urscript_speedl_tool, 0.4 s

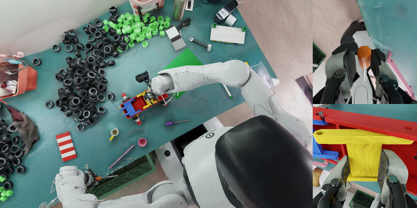R -48 1163 88, -35 91 -21, 80 41 44, 40. L -354 1183 -382, 23 92 -32, -14 35 92, 18. Camera 1265, 0 100 4, 100 0 0

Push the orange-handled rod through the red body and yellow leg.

speedl(in_tool([0.000, 0.000, 0.000, 0.00, 0.00, 0.00]), a=5) # right
rq_move(255) # right
speedl(in_tool([0.002, -0.036, -0.026, 0.34, 0.18, 0.58]), a=5) # left
rq_move(255) # left
